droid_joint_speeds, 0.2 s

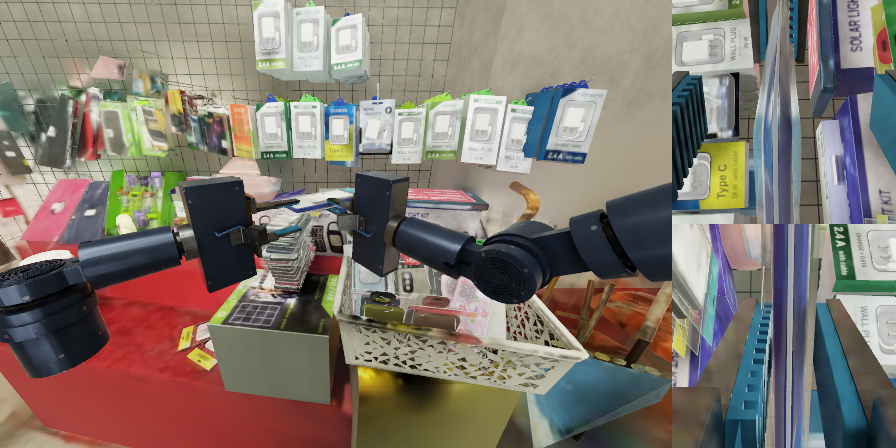R joints 50 93 118 93 -24 -39 -86, 588 15 549, 78 63 1, 0 -1 100, 12. L joints -17 54 -2 -122 -22 38 5, 529 88 547, 66 -76 0, 0 0 -100, 45. Torso joints 265. Base. Camera 138 3 690, 93 1 -38, 2 -100 0

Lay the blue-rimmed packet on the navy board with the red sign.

[0.00, 0.03, -0.12, -0.12, 0.51, 0.09, -0.33, 0.99, 0.00, 0.00, 0.00, 0.00, 0.00, 0.00, 0.00, 0.51, 0.000, 0.000, 0.000, 0.00]
